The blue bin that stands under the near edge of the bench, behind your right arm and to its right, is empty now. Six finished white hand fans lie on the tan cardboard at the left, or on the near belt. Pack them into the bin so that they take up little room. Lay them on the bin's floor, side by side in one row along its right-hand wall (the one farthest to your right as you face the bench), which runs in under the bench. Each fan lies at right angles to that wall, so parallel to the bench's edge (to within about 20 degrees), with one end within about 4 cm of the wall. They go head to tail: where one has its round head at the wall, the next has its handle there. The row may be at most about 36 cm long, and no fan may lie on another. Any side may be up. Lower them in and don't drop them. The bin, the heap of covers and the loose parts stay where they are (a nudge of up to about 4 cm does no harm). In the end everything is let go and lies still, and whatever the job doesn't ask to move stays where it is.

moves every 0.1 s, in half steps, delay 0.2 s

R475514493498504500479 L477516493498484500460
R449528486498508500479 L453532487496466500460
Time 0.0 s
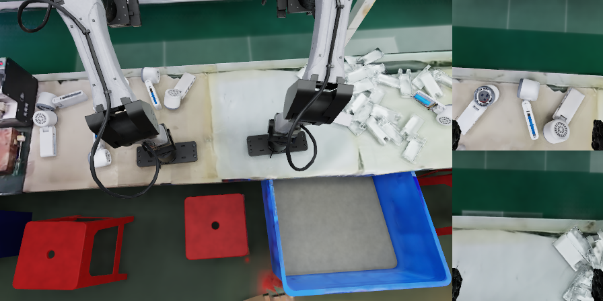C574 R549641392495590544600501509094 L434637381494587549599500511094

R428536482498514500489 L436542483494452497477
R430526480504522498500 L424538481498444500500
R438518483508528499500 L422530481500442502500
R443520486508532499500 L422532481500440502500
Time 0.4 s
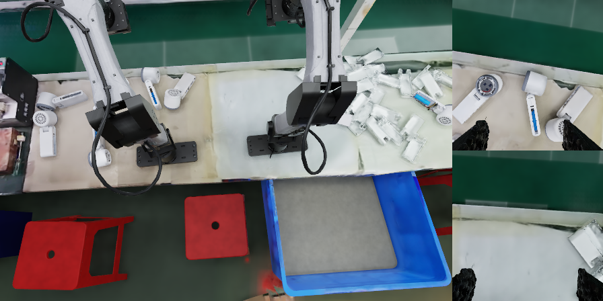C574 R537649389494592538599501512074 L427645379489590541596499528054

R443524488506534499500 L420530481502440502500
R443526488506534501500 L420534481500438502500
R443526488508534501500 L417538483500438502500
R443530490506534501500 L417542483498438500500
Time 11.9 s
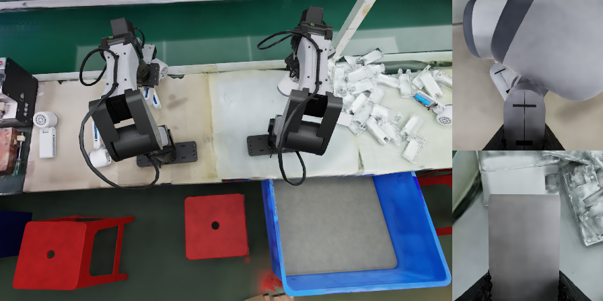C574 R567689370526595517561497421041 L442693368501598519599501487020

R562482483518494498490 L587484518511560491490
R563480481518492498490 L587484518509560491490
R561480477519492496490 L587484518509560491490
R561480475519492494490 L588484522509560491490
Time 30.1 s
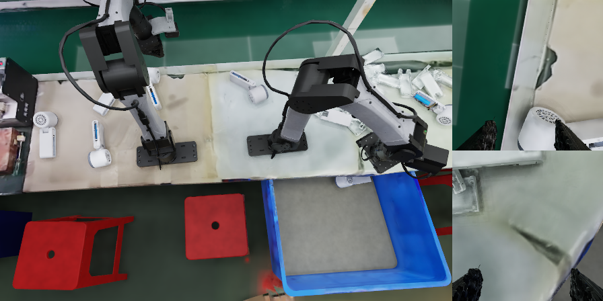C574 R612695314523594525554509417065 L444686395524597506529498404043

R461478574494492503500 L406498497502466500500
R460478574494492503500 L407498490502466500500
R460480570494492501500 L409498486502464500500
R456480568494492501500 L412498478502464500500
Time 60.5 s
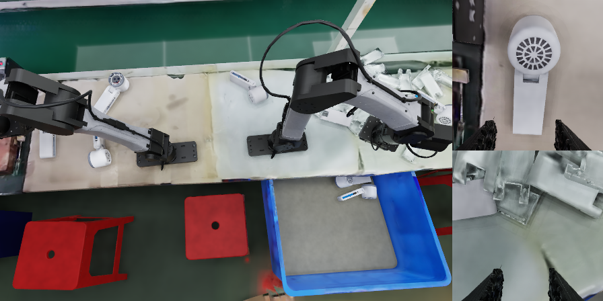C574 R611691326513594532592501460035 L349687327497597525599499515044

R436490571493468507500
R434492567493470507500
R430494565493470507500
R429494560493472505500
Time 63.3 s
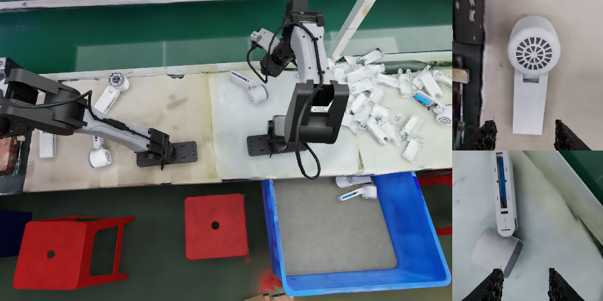C574 R533685376472595517559503581035 L349687327497597525599499515044

R491504487501500494500
R495504489503500494500
R497504492503500494500
R493504491503498492500
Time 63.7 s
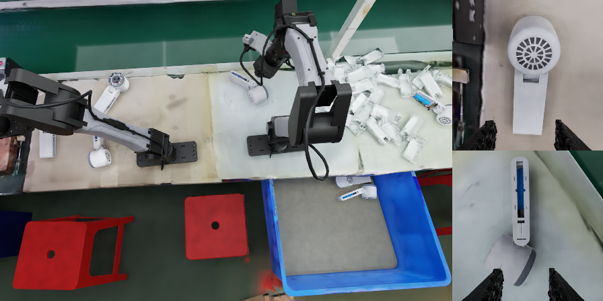C574 R529685375472595515556504583035 L349687327497597525599499515044

R491504491503498492500
R495504491505500492500
R503502494505502494500
R508502497505504494500
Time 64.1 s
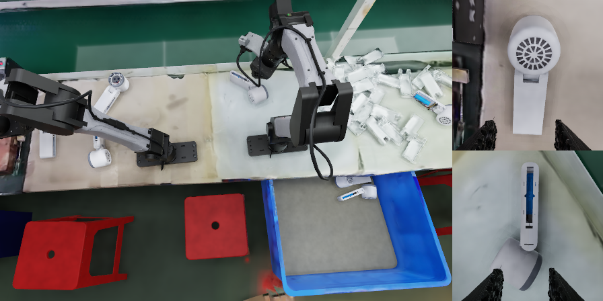C574 R526685373471595513553504585035 L349687327497597525599499515044

R510504497505504494500
R510502497505504494500
R510502497505504494500
R508502499505504494500
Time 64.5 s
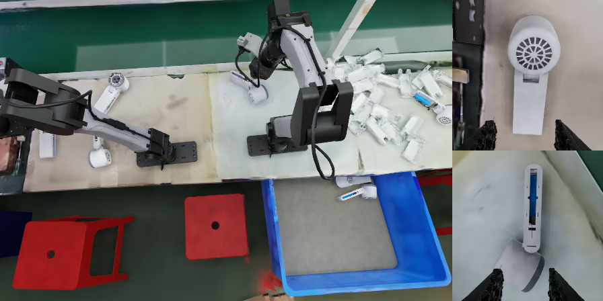C574 R526685373472595513553504585035 L349687327497597525599499515044

R506502501
R504502502
R500502502
hold
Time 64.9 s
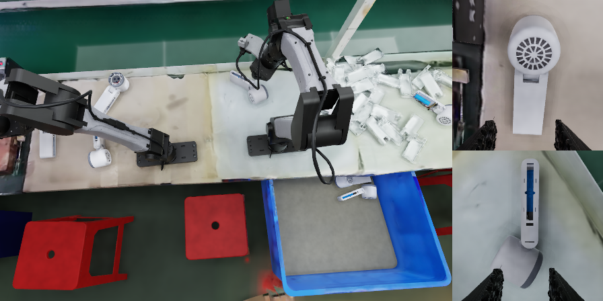C574 R527686373474595515554501584035 L349687327497597525599499515044

hold
hold
hold
R491526507500498500518 L504530500500504500530
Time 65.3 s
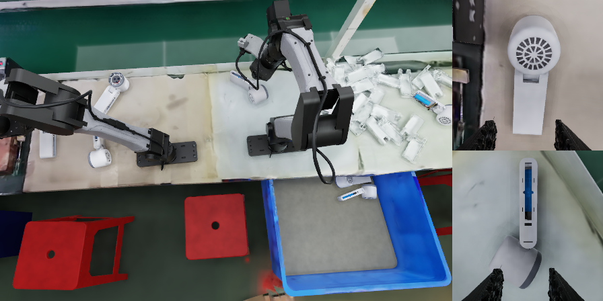C574 R527686373475595516554501584035 L349687327497597525599499515044

R482554514500498500518 L508560503500506500530
R476576519500498500510 L508584505500508500516
R475578525 L499584506500506502500
R478568532 L487570507501506508500
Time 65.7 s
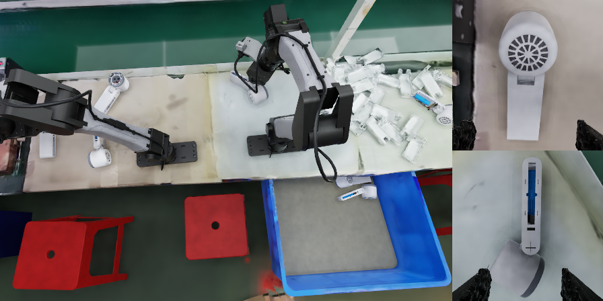C574 R525692373474596514553501585052 L352694327501597525599496514073

R480554532 L485564504501504508500
R487536529 L487552505500504504500
R489532523 L489544505
R492530519 L491540505
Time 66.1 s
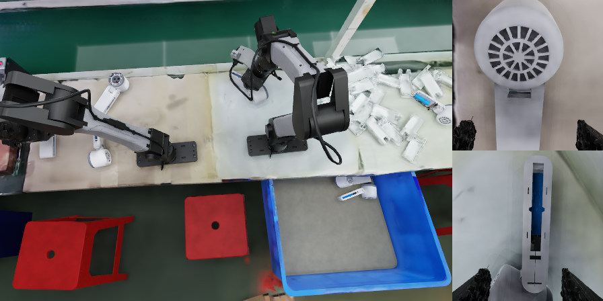C574 R522702375474596515553501585052 L352702327498597525599499513073

R492532513 L499546506
R493530511 L505550507499504494500
R493526509 L505550507499504494500
R493524509 L505550507499504494500
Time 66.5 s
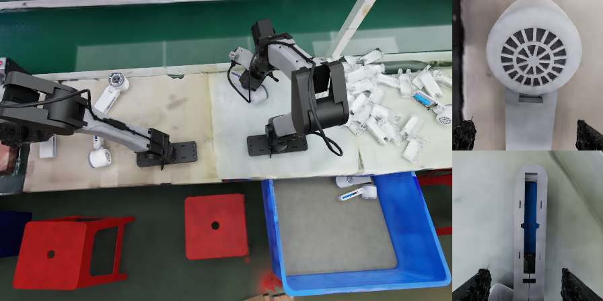C574 R521705377474595516553500585052 L350703327495597525599502513073

R495526508 L507550507499504494500
R495526506 L507548507499504492500
R498520504 L507546507499504492500
R498514504 L507540507499504492500
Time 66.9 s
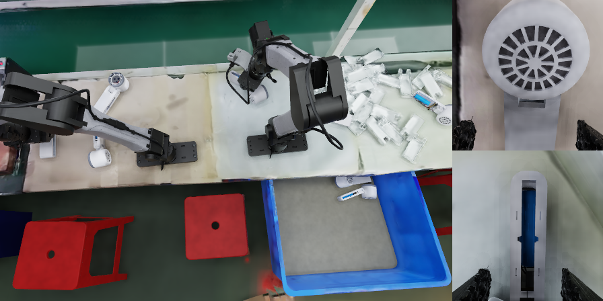C574 R520708378474595517553500585052 L350705328494597525599502513073

R500510502 L507536507499504492500
R500510500 L509536505499504492500
R502512498 L509536505499504492500
R502512498 L508530505499502494500
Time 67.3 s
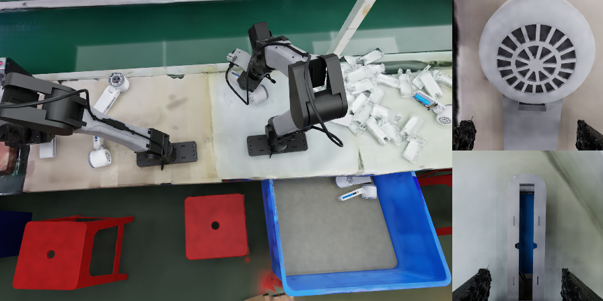C574 R520708378474595518553499585052 L350706328495597525599502513073

R502510498 L506518503
R502506500 L502506500
R500502500
hold
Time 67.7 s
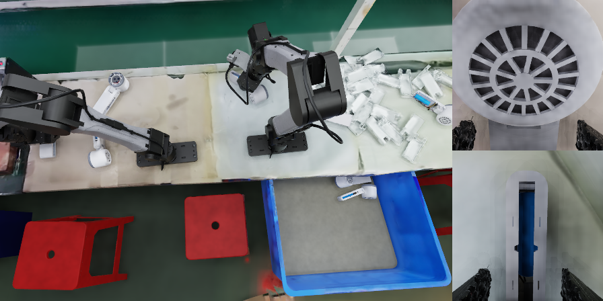C574 R520710378474595516553500585052 L351710329498597525599499512073

hold
hold
R500500500500498500460 L500500498500500500460
R500500500500498500460 L500500498500500500460
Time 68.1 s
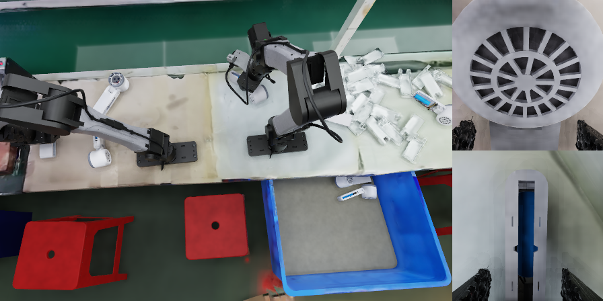C574 R520710378474595516553500585052 L351710329498597525599499512073

R500500500500498500465 L500500498500500500460
R500500500500498500480 L500500498500500500460
R500500500500498500481 L500500498500500500460
R500500500500498500481 L500500498500500500460
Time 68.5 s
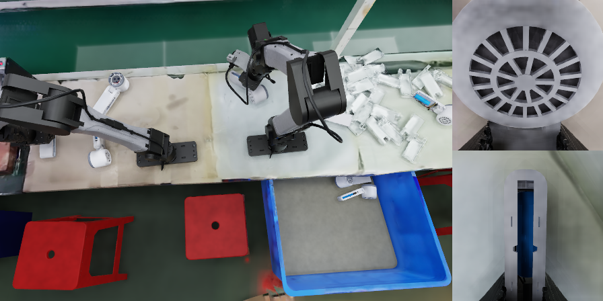C574 R520710378474595516553500585020 L351710329498597525599499512041

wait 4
R500470500 L502470500
R502440500 L502440500
R524398503500508502490 L517398514
R546364505504518502490 L527358529
R570382500504526502490 L541364549
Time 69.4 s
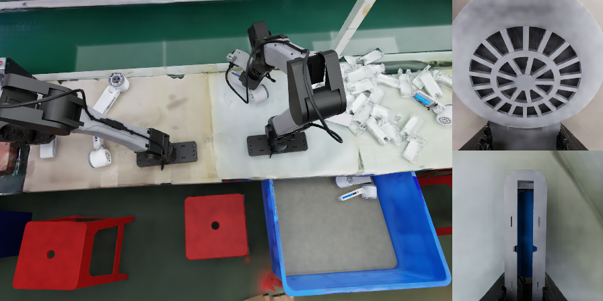C574 R520706378475596514553501585020 L352708328500597525599497512041

R582420487500528502490 L555384565501498506490
R583456475494528503490 L565416568502494504490
R581468475494528503490 L575452565500492498490
R578462485501528506490 L575470563500490496490
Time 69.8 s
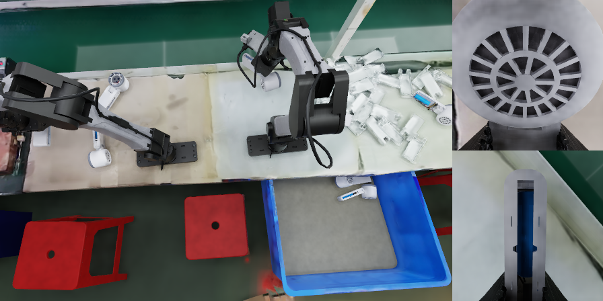C574 R534693381479596520567499574020 L357694337498597525600500508041

R575460492507526507490 L569472564500490500490
R574460490509526507490 L559468565501490506490
R572462488509526507490 L551464568503488510490
R570462488511526507490 L545464567505488513490
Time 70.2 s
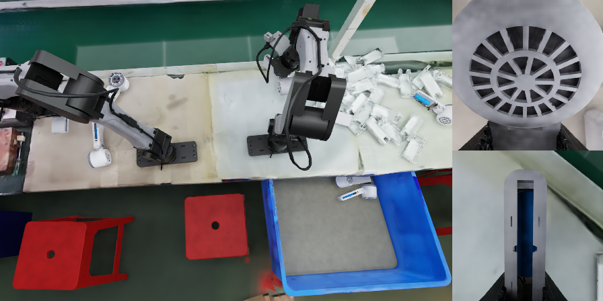C574 R549692378483596522580501560020 L372694347505597523599493508041

R568462484511528505490 L545468567505488513490
R569464480511528505490 L547470568505488513490
R567464477511528505490 L547470570505488513490
R565466473512528503490 L544470571507486513490
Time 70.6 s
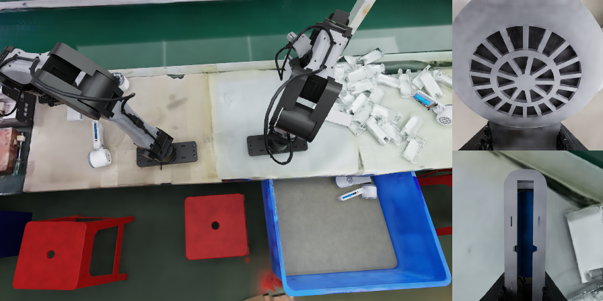C574 R563691375487596525590501544020 L382694357504597522599494508041

R564468469512528503490 L544470571507486513490
R562470465511528505490 L542470571509486511490
R561472461512528503490 L542470571509486511490
R557474458510526503490 L544470571509486511490
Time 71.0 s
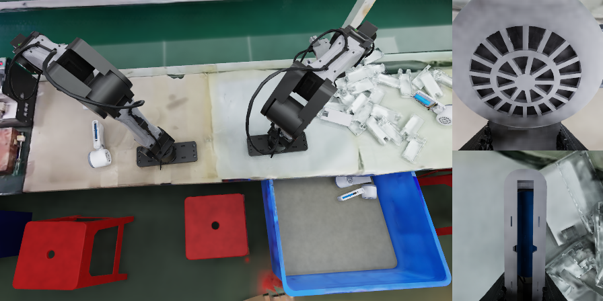C574 R576690368493595529597500525020 L393694368504598520599494508041

R553478456509526505490 L544472571509486511490
R552480451509526505490 L546470572509486511490
R550480449510528503490 L546470572511484511490
R546482449512526503490 L548470572511484511490
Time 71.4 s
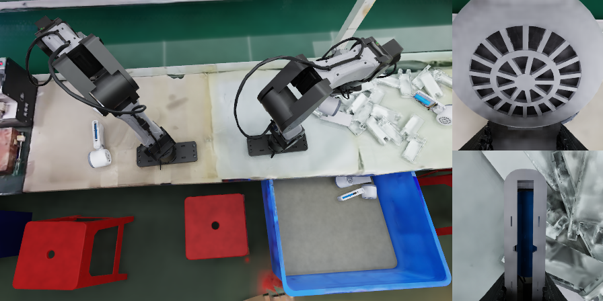C574 R588689359498595531600499507020 L403694378504598519599495509041

R544482447512526501490 L551470568511484511490
R543486442512528501490 L555470565513486510490
R543486442512528501490 L555470563513486510490
R541486440512528499490 L560472557513484510490
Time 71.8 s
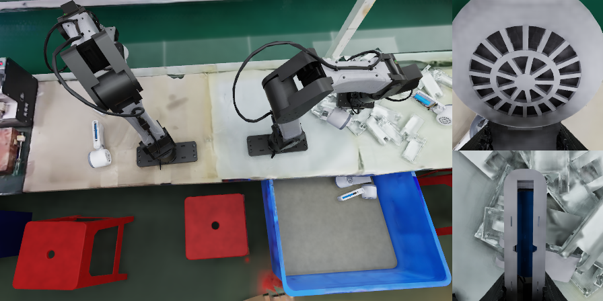C574 R596690347503595531599500489020 L415694387502598518599496510041

R541488440510528497490 L565472552513484510490
R541488438511528495490 L567472546513484508490
R543490438511530493490 L568472538513484508490
R546490435511530491490 L569470532515484508490
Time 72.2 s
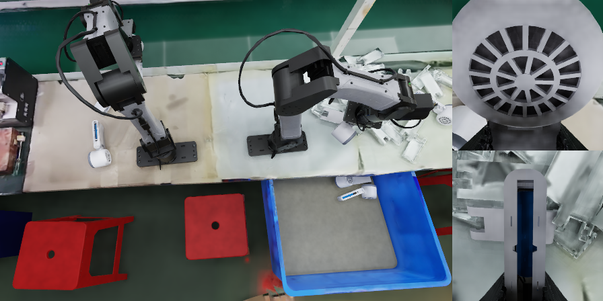C574 R601692334507595531596503471020 L428695393501598518599497510041

R546490433511530489490 L572468526515484508490
R544490430509530489490 L574466520517486506490
R544492428509528489490 L575464516517486506490
R542492428507528489490 L573466510517484506490
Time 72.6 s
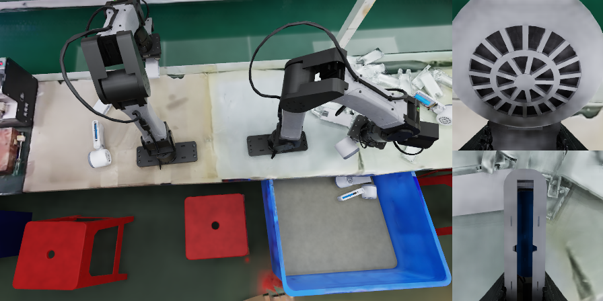C574 R605695321513595530588503453020 L442696394500599516599498511041

R542494426508530487490 L574466506517484506490
R542492426508530487490 L574468502518484504490
R545492425508530487490 L574468500518484504490
R547494423506530487490 L575468498518484504490
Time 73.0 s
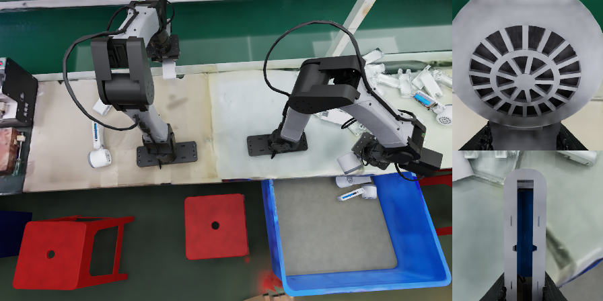C574 R609698308518594528579503439020 L456696392499599516599499511041

R547494421506532487490 L575468498518484502490
R545496421506534487490 L575470496516484502490
R549500419506536487490 L573470494516484502490
R551504421508536487490 L575470492516484502490
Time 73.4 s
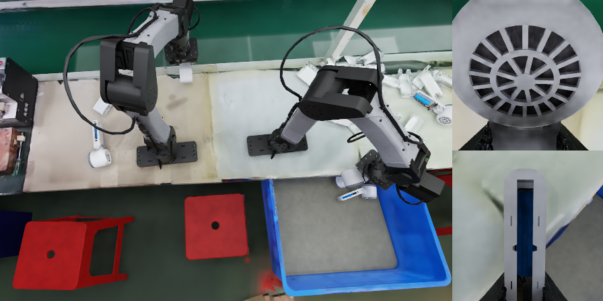C574 R613701295523594525569502428020 L470696389498598517599500511041

R553506421507536489490 L575470492514484502490
R555512424506536487490 L577472497514482502490
R557518426506536487490 L579472499514482502490
R556524430506536487490 L580472503514482502490
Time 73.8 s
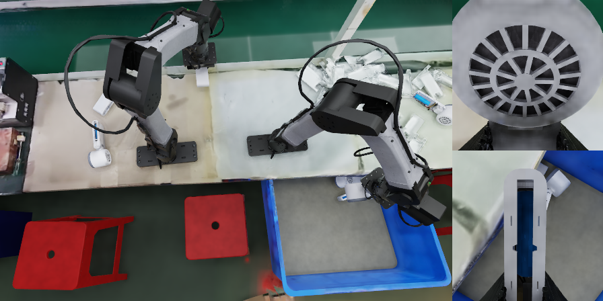C574 R617706282528594521557502418020 L484696385497598519599500512041

R562532434506532487490 L582472503512484499490
R565538441504530484490 L582472503512484499490
R567540445504528484490 L582472501512484499490
R565546455504524484490 L583480499512484501490
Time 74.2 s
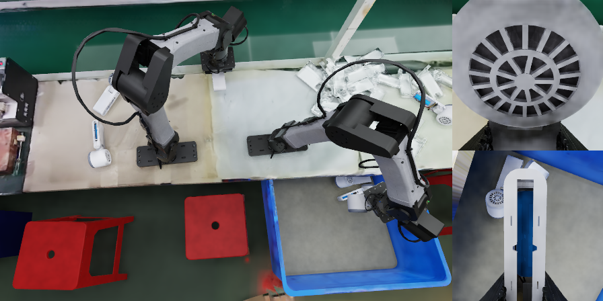C574 R622715274530594518545503411020 L498696382497598519599501513041

R569550461502522482490 L581486499512486501490
R568552467502520482490 L579490499512486501490
R569554474502516482490 L564506503512486499490
R571556478502514482490 L552520506512486499490
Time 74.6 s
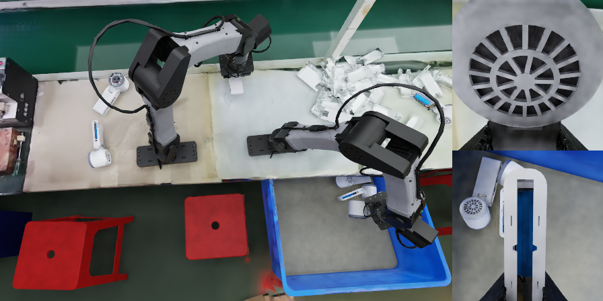C574 R627727269533593516537503407020 L512698378496598519599501514041

R574556482502512482490 L543532511512486499490
R576556486502510482490 L536526520515488496490
R576556488502510482490 L530520523517492494490
R574558488502510482490 L521512525517492494490
